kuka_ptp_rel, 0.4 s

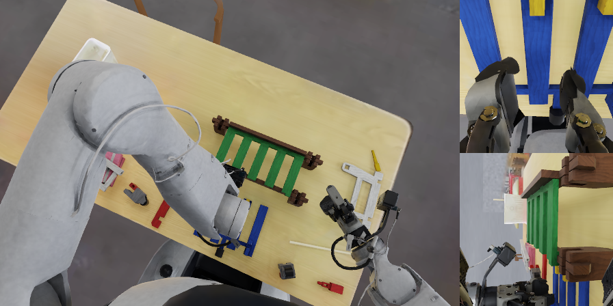R joints -37 -24 -9 -99 42 -33 -6, 390 -143 117, 63 76 -18, 2 -24 -97, 119. L joints -20 -88 54 -113 -104 31 16, 231 73 43, 1 0 -100, 4 -100 1, 32. Camera 204 42 920, 22 9 -97, 39 -92 0

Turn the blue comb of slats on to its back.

R: GRIP(119.7)
L: PTP_REL {A1 3.99, A2 -1.46, A3 1.53, A4 3.79, A5 1.55, A6 -1.14, A7 0.04}
L: GRIP(33.4)
